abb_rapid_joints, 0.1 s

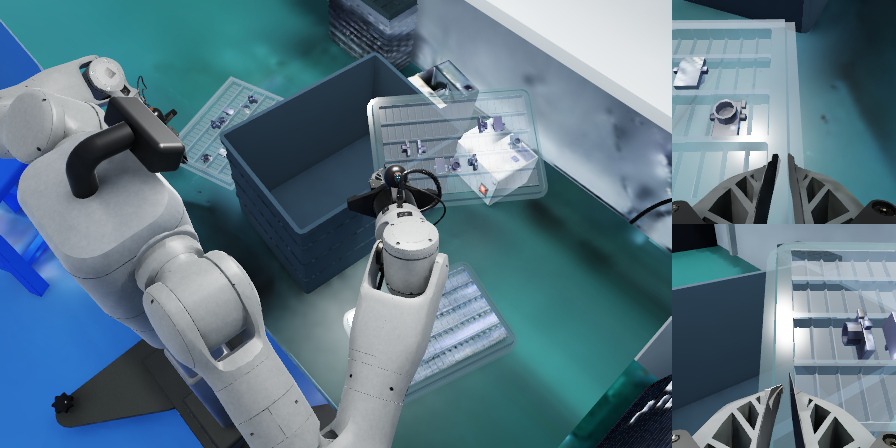R joints -99 -23 104 -129 60 39 30, 405 -134 329, 54 73 -41, 81 -59 1, 9. L joints 142 -35 -121 -96 -19 -11 -70, 225 350 49, 24 -67 -71, -94 -34 -1, 10. Camera -59 -522 1135, 35 38 -86, 75 -67 0
T_ROB_R: MoveAbsJ [-99.1,-23.4,104.5,-128.7,59.5,38.6,29.6], vmax, fine, tool0;
T_ROB_R: g_MoveTo 9.3;
T_ROB_L: MoveAbsJ [141.7,-35.4,-121.2,-95.8,-19.3,-11.1,-70.1], vmax, fine, tool0;
T_ROB_L: g_MoveTo 10.3;

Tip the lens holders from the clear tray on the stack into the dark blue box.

T_ROB_R: MoveAbsJ [-80.0,-20.3,86.2,-128.9,62.6,38.6,31.8], vmax, fine, tool0;
T_ROB_R: g_MoveTo 0.0;
T_ROB_L: g_MoveTo 0.0;
